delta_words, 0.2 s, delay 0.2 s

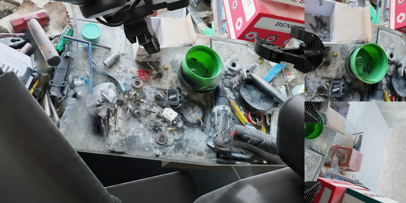R 381 460 392, -30 57 76, 92 -2 38, 105. L 116 589 409, 47 87 12, 15 6 -99, 4. Camera 702, 17 91 38, 98 -18 0

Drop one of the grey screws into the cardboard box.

L down 1 away 51 tipaway 1 ccw 4 tipright 1 close 4
